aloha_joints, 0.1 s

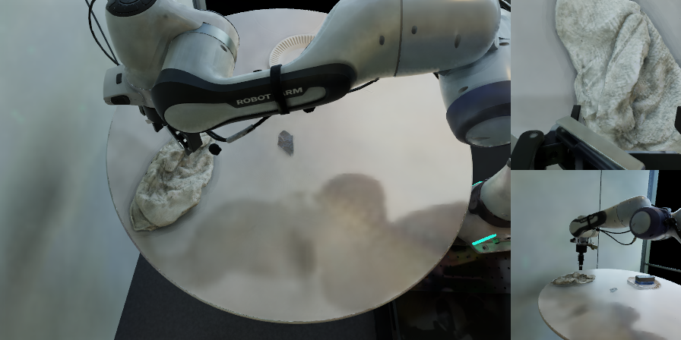R joints -1 40 -2 -63 0 107 -59, 765 -23 94, 6 0 -100, -84 54 -5, 88. Camera 551 349 717, 4 -45 -89, -100 -9 0
[-0.013, 0.694, -0.026, -1.098, 0.008, 1.868, -1.037, 1.00]

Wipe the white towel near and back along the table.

[-0.015, 0.740, -0.032, -1.014, 0.010, 1.812, -1.009, 1.00]
